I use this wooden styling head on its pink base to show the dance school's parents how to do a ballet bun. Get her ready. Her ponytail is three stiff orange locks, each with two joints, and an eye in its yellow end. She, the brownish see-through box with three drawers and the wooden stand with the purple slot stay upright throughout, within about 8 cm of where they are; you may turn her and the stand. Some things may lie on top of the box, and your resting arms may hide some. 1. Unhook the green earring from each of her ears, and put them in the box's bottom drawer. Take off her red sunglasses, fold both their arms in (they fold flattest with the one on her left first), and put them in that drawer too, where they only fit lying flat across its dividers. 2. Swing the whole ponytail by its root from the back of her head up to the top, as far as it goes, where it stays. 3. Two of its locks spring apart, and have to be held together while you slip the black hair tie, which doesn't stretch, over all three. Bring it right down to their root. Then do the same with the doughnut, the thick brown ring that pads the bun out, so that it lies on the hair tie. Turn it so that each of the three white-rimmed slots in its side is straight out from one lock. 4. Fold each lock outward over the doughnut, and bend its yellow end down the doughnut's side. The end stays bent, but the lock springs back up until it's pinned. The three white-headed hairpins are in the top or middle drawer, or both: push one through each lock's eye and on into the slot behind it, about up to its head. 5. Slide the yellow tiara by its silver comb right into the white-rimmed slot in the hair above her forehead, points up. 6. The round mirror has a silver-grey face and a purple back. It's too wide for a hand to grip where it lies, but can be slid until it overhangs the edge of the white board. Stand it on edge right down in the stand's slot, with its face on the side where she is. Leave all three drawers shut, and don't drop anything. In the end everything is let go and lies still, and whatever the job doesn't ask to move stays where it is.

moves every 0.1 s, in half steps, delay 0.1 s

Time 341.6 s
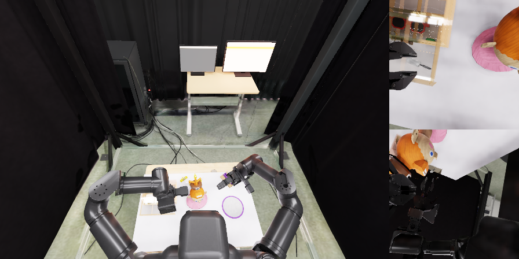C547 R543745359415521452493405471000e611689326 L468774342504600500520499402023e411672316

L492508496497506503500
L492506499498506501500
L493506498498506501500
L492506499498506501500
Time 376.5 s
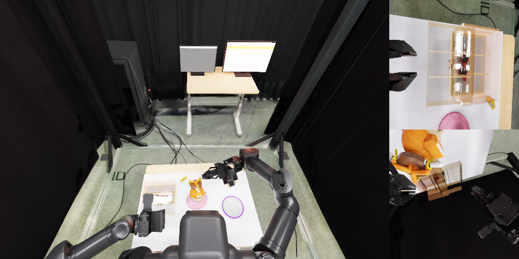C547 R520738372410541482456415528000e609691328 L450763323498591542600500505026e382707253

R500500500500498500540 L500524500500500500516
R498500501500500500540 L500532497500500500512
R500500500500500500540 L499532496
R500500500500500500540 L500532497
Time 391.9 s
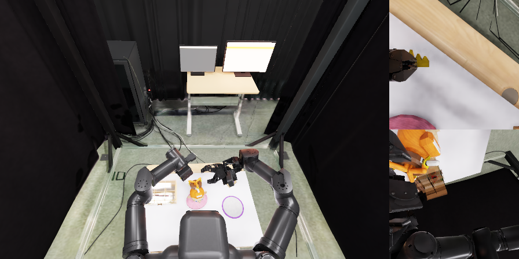C547 R519737371410540481456415530084e609692327 L488789401515598512562500422004e446704334

R474496441474504506500e512472490
R475498430467506507500e514468488
R479504426458512506500e516464484
R487508425454518505500e520460480
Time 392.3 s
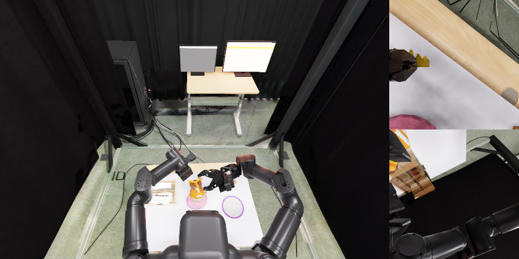C547 R512735359407528479465421550084e612686325 L488789401515598512562500422004e445704334

R495514426450524503500e522458476
R503520429448530500500e522456474
R511526436444534495500e522458471
R519530439444538492500e523460468
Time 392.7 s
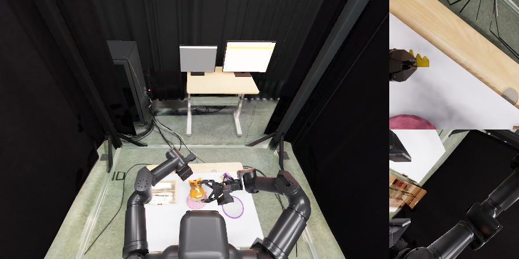C547 R511738346403520489480444581084e616678321 L488789401515598512562500422004e445704334

R525532443448540491500e524462467
R529532444450540490500e521466466
R528530450453538490500e518470469
R527528451460532489500e517476473
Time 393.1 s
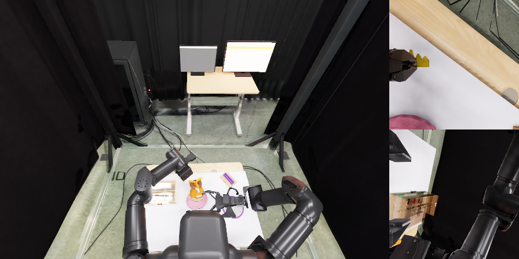C547 R515744336404525510504478598084e620672315 L488789401515598512562500422004e445704334

R524522457467526491500e513480476
R517514467476520494500e510486481
R512510480486512496500e507492489
R505504491493506498500e503496495
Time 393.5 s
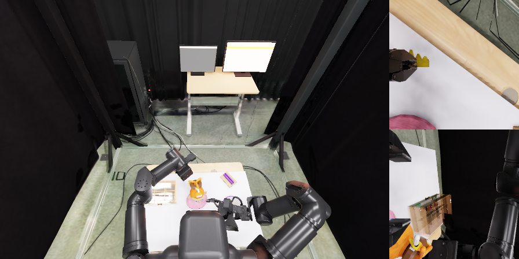C547 R519748328408533520520498598084e623668311 L488789401515598512562500422004e445704334

hold
hold
hold
hold
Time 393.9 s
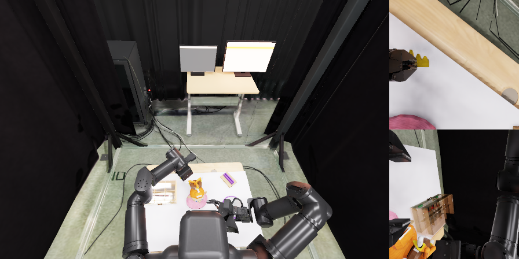C547 R520749328408534521522500598084e623668310 L488789401515598512562500422004e445704333

L497496503e497498500
L488488513506504500498e483492499
L472476526513508500498e463486497
L460464533518514500498e444478492
L453454534521518498498e430472485
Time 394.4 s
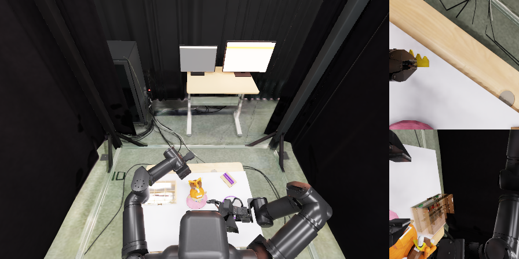C547 R520749328408534521522500597084e623668310 L485785404516597517559504420004e440701333

L451446528524524498498e418466477
L447440518524528498498e410464468
L455436499525532495498e404462458
L461436478525534495498e400462446
